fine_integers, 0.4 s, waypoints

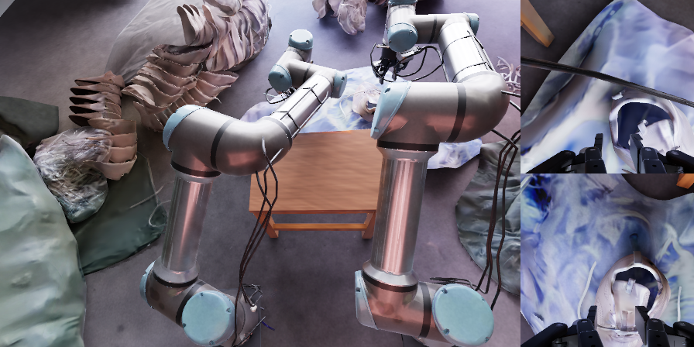R 803 -311 199, -12 -1 -99, -23 97 2, 45. L 736 44 180, -6 15 -99, 89 46 1, 32. Camera 2 3 1145, 43 17 -89, -1 -98 -19
80344,-31050,19932,3596,-30044,-112,4465,73648,4366,18035,-15544,-25734,-1444,3219

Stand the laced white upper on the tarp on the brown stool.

80398,-30944,19040,3593,-30010,-159,4416,73604,4250,17247,-15568,-25605,-1408,3179
